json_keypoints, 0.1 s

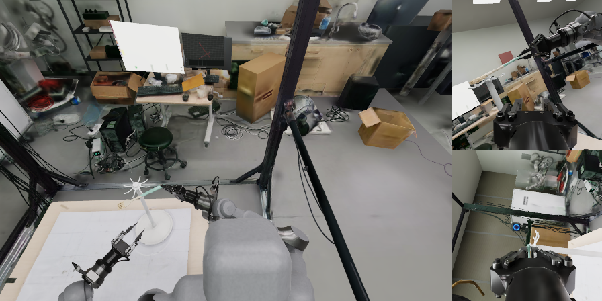R 458 250 445, 42 91 -1, 12 -7 -99, 6. L 327 340 335, 83 -56 0, -51 -76 -41, 38. Camera -96 16 1249, 68 -5 -73, -5 -100 2
{"right": {"points": [407.5, 140.9, 445.9, 456.1, 250.7, 457.7, 459.4, 249.0, 431.8]}, "left": {"points": [227.9, 407.5, 335.4, 312.1, 318.0, 323.4, 342.0, 361.9, 347.0]}}

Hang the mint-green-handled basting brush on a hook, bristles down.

{"right": {"points": [394.6, 141.7, 445.1, 436.9, 254.2, 451.3, 442.1, 251.6, 432.2]}, "left": {"points": [227.9, 407.5, 335.2, 312.3, 318.3, 323.4, 341.9, 361.7, 346.7]}}
